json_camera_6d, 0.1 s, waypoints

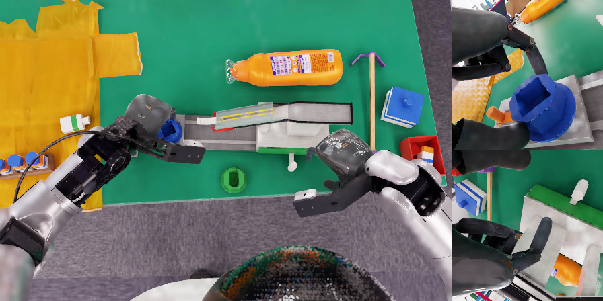R 201 42 868, -17 25 95, -55 -83 12, 54, tips 25 112 133, 35 139 156, 23 95 76, -2 102 77, -25 106 74. L -144 -50 962, 2 23 97, -32 92 -21, 47, tips 48 -120 120, 49 -143 150, 20 -97 66, 0 -104 68, -17 -108 66. Camera 985, 0 -24 -97
{"right": {"position": [0.201, 0.042, 0.868], "rotation": [-0.819, 0.503, -0.277, -0.548, -0.828, 0.117], "gripper": 0.054, "thumb": [0.025, 0.112, 0.133], "index": [0.035, 0.139, 0.156], "middle": [0.023, 0.095, 0.076], "ring": [-0.002, 0.102, 0.077], "little": [-0.025, 0.106, 0.074]}, "left": {"position": [-0.144, -0.050, 0.962], "rotation": [0.946, 0.312, -0.089, -0.324, 0.922, -0.213], "gripper": 0.047, "thumb": [0.048, -0.120, 0.120], "index": [0.049, -0.143, 0.150], "middle": [0.020, -0.097, 0.066], "ring": [0.000, -0.104, 0.068], "little": [-0.017, -0.108, 0.066]}}

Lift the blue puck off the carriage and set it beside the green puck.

{"right": {"position": [0.201, 0.042, 0.868], "rotation": [-0.821, 0.501, -0.274, -0.546, -0.829, 0.119], "gripper": 0.053, "thumb": [0.025, 0.111, 0.133], "index": [0.035, 0.139, 0.156], "middle": [0.023, 0.095, 0.076], "ring": [-0.002, 0.102, 0.077], "little": [-0.025, 0.106, 0.074]}, "left": {"position": [-0.115, 0.016, 0.937], "rotation": [0.836, 0.530, -0.145, -0.549, 0.815, -0.186], "gripper": 0.043, "thumb": [0.048, -0.119, 0.120], "index": [0.049, -0.143, 0.150], "middle": [0.020, -0.097, 0.066], "ring": [0.000, -0.104, 0.068], "little": [-0.016, -0.108, 0.066]}}
